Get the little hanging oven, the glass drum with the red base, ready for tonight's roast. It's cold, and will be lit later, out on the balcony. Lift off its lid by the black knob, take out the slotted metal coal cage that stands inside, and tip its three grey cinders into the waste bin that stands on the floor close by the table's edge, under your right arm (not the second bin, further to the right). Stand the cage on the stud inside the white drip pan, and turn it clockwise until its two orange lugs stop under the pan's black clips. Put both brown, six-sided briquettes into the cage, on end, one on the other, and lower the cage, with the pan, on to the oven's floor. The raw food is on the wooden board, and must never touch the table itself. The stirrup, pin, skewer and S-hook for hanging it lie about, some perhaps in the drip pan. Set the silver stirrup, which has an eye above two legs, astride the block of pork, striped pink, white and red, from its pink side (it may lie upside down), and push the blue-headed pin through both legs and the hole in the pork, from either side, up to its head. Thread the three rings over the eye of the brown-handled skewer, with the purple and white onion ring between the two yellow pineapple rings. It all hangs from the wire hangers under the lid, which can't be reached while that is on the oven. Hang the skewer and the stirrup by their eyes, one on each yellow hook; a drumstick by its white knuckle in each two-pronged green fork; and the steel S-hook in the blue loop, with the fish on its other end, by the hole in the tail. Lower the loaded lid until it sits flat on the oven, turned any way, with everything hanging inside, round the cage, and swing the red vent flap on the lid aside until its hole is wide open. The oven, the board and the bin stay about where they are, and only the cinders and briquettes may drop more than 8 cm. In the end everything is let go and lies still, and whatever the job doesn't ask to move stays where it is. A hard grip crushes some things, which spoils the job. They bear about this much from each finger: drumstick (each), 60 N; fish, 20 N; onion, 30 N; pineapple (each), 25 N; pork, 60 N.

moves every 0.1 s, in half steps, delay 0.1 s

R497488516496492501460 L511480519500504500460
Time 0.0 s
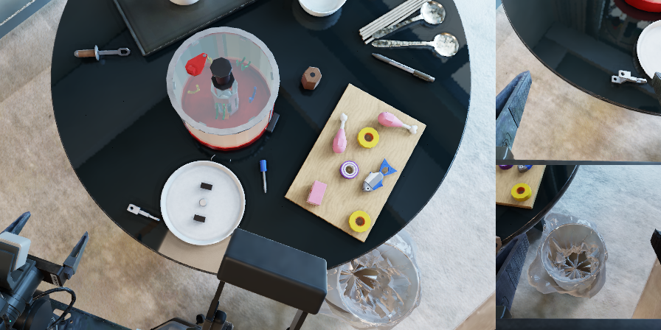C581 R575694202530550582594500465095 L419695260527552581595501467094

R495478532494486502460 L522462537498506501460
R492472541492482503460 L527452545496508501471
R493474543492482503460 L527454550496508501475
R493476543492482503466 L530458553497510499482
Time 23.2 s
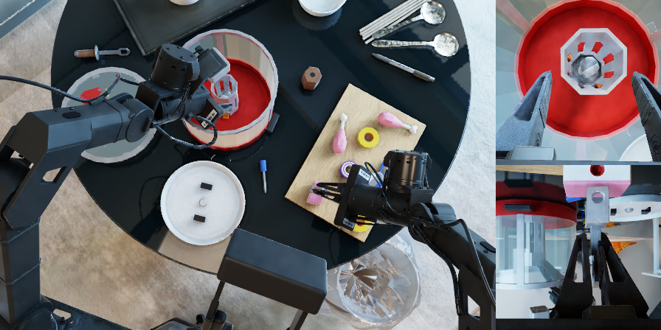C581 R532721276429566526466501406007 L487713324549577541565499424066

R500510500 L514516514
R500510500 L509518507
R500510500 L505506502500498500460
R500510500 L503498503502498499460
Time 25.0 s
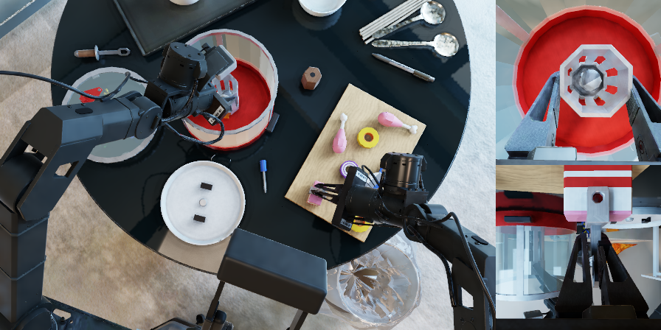C581 R531726276429565526466501406007 L489716326549577542565499424050

R500502500500500500516
R499502498500500500516
R499502498500500500513
R500496500
R501494502
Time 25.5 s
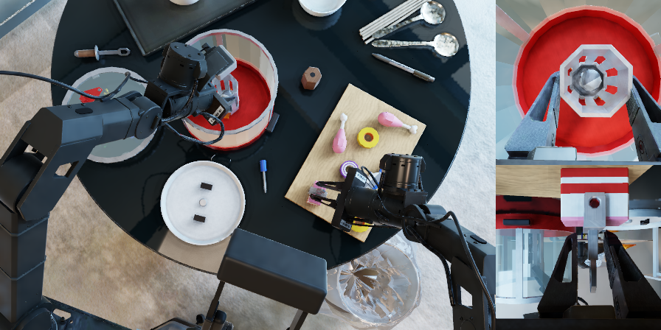C581 R531727276429566526466501406022 L489716326549577542565499424050

R501496502
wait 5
R511486496 L500470500
R525474493 L500440500
R533466492 L501416502
R524474495 L507422508505498496490
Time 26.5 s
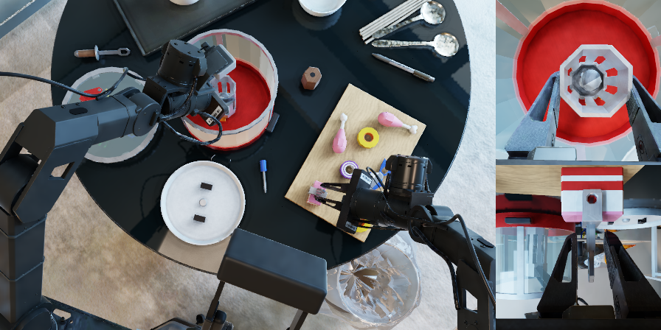C581 R535724274430566526466501406022 L488710324548579539565499424050

R521476488 L505424507505498496490
R526474478 L503428501
R534468470 L503412501
R522480479 L505428507504498494490
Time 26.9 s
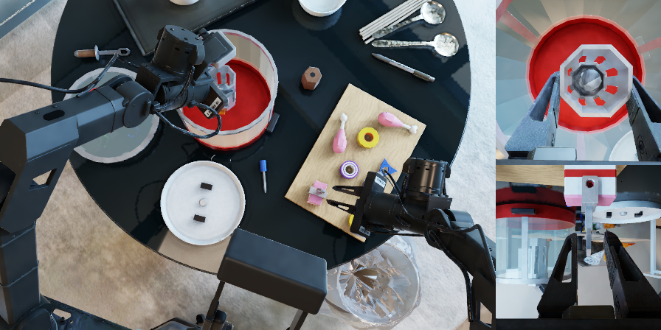C581 R541719271430566527466502406022 L488696325548578540565499424050

R521482469 L503428508505498496490
R523478453 L501428502
R534476441 L503412501
R522482462 L504428505504500494490
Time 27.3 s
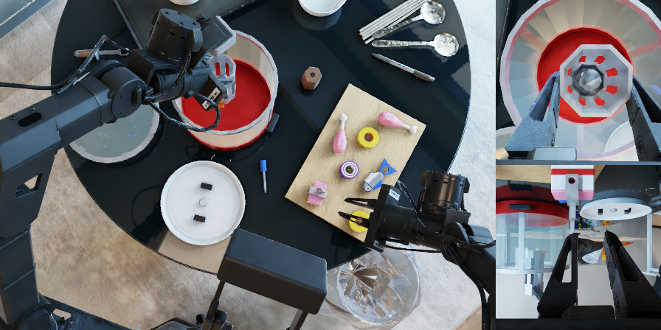C581 R546715263430566527466502406022 L489685325548578540565500424050

R521484460 L493436494502498495490
R527478447 L482442479
R531476440 L478436476
R530474444 L469450467503496497490
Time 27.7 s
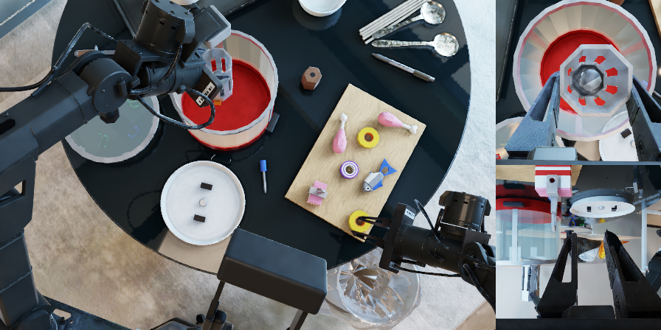C581 R550712255430566526467502406022 L486677322548578539565499424050

R530476444 L457476452502494499490
R532476443 L447494438498496501490
R520484463 L465498457
R507494485 L466496459498496501490
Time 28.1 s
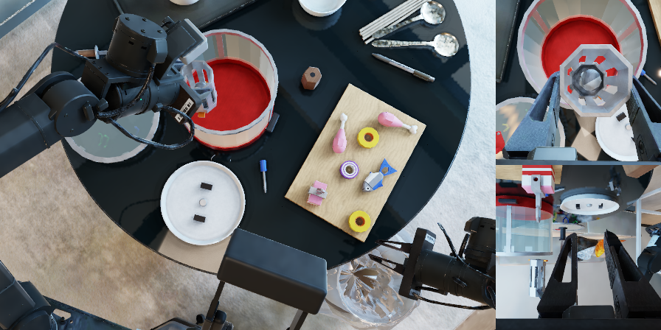C581 R556708245430567526466501406022 L478675313547579540567499425050

L461494453
L452492439499496498490
L468494459
L471500457498496501490
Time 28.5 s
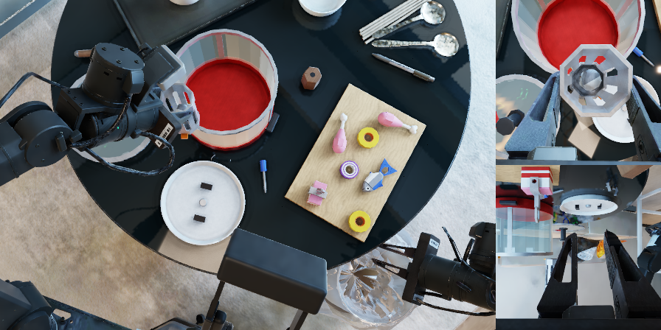C581 R556708245430566526466501406022 L471675304545580540568498427050

L471502449
L462502433498496501490
L474502454
L483506453497496499490
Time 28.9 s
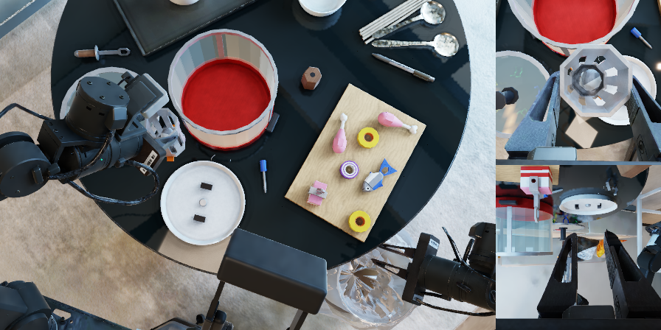C581 R556708245430566526466501406022 L465677293543581540571498430050

L482510445499494498490
L477512427500496500490
L484508451
L501514451497500499490
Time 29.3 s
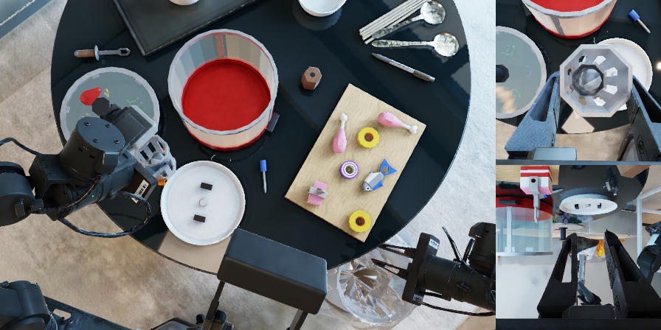C581 R556708245430566526466501406022 L462680283540582541574498432050

L508520446499492498490
L510528430500496500490
L507522449
L521526458500500500490
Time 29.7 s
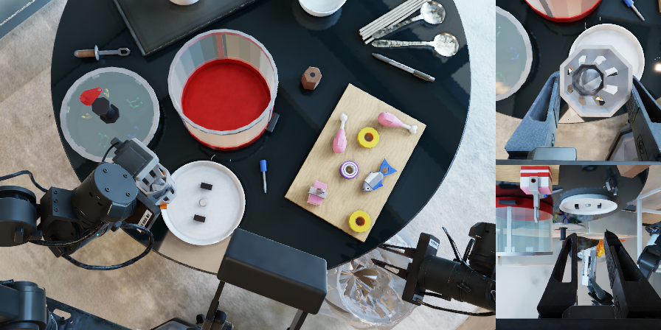C581 R556708245430566526466501406022 L462684273539582542575498434050

L535530462502494499490
L546540447501498502490
L529530462
L535526474501500502490
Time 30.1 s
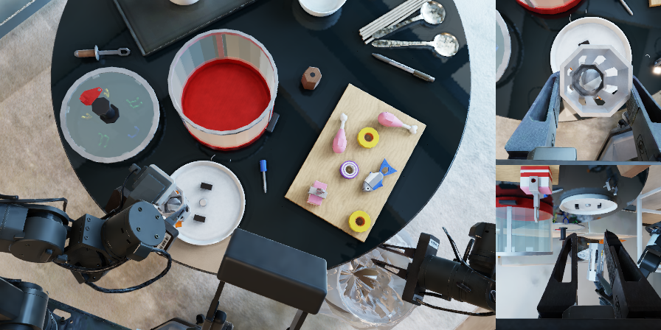C581 R556708245430566526466501406022 L469690265536582544577500437050

L547528483502494499490
L564536478504494499490
L542528482
L541524491502498499490
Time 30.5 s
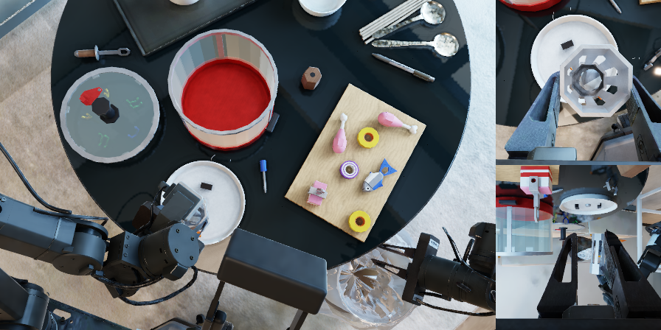C581 R556708245430566526466501406022 L478696262535582546579501439050

L553522500503494497490
L568530500504494499490
L544524499
L544520505504496499490
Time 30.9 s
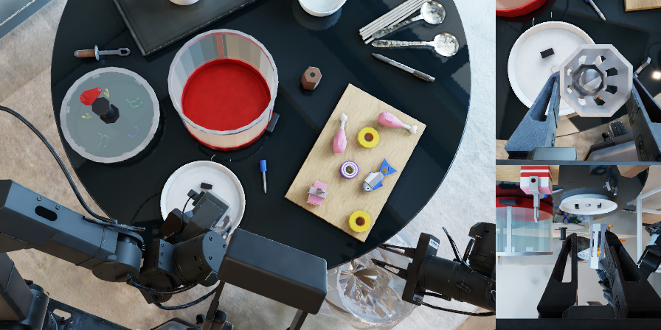C581 R556708245430566526466501406022 L488702261535581547580500440050

L557518511503494497490
L573524512503494497490
L547520506
L545520507
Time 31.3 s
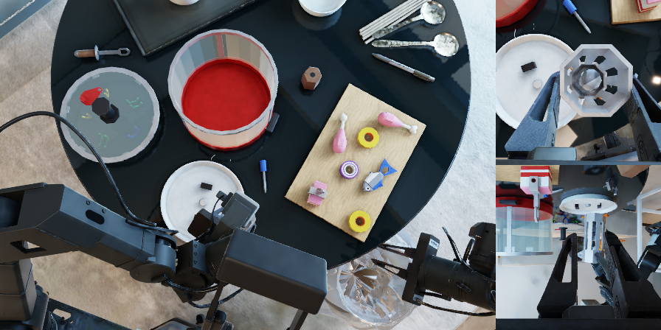C581 R556708245430566526466501406022 L499706262534580549581500442050

L551520511504496499490
L557522511505494496490
L544524505
L523524504
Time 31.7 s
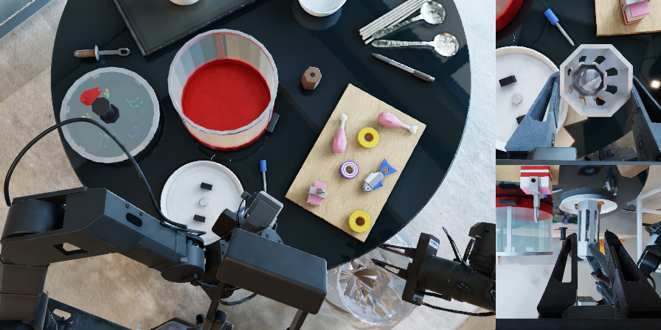C581 R556708245430566526466501406022 L508711262534579550582501443050

L511522507
L504522505
L501520502
L499518503
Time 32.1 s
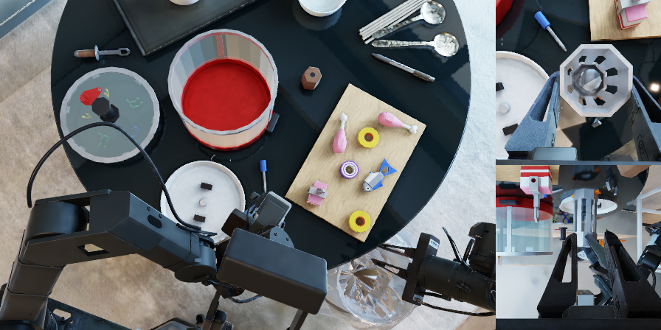C581 R556708245430566526466501406022 L510715263535578551583500444050

L499514503
L499512503
L501508502
L501508502
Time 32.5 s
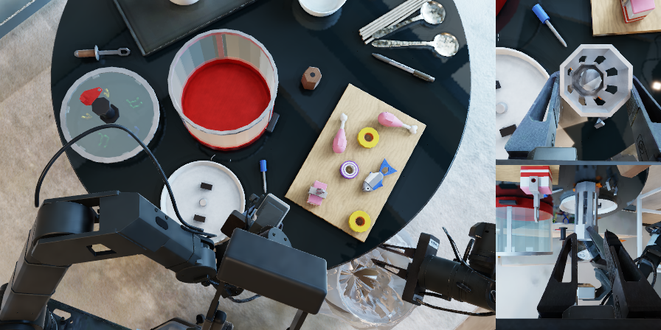C581 R556708245430566526466501406022 L509718263534579551582500443050

L499508503
L499506503501500502516
L499502503501500502516
L497502503501500502513
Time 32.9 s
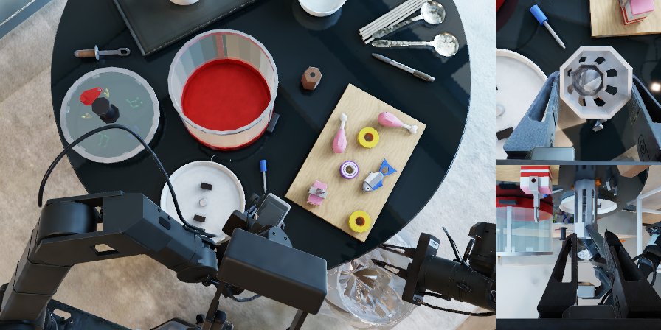C581 R556708245430566526466501406022 L510718263535578551583500444064

L497502503
L497502503
hold
hold
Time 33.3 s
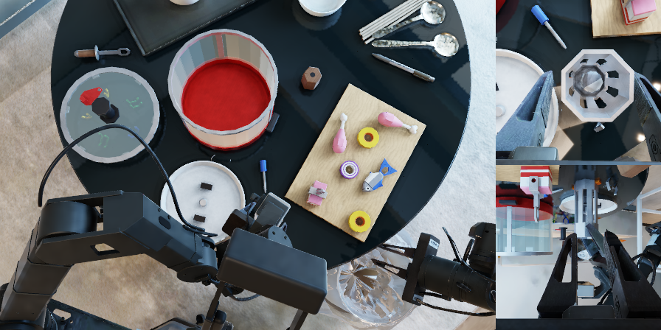C581 R556708245430566526466501406022 L509719264534579551583501444064

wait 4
R492500503509490495500 L490476485
R482500504518480491500 L482452468499500498500
R484498504516482492500 L488450468
R486500503516482492500 L473458495500498496500
R485502506519480489500 L449468517
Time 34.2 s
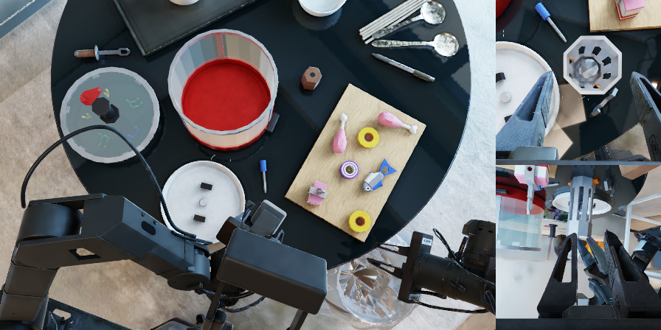C581 R553708245430567525478513403022 L506711260535578552583500444064

R485500506516482492500 L449474519500496500500
R487498505516484492507 L450476531
R489500504515484490507 L446484537500496500500
R487500505518482491500 L438488544500494500500
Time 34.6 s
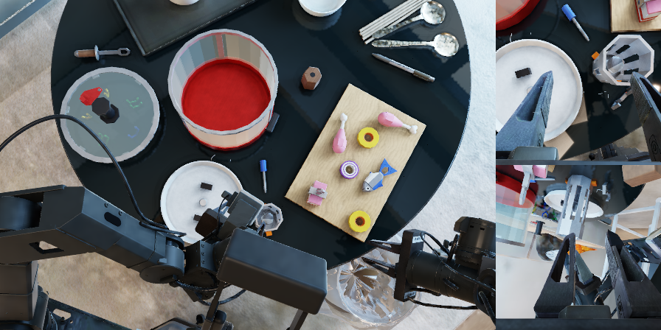C581 R551708246431568525491525404028 L496707266533578552584501446064

R491500503511488494500 L461486532
R492502503511488494500 L459488532
R489500504514486493500 L452486537501498497500
R487500505516484492500 L436486545502494499500
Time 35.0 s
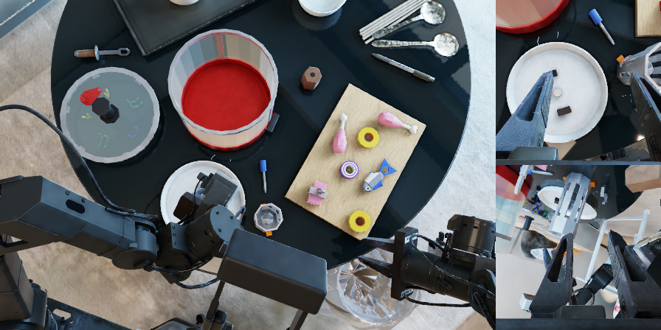C581 R549708247432569525501534406028 L487705272533578553585501447064

R490500502511488494500 L459484532501494497500
R491500503512488493500 L458488530502494499500
R489500504516484492500 L449486536
R487500505516482492500 L438486544500494500500
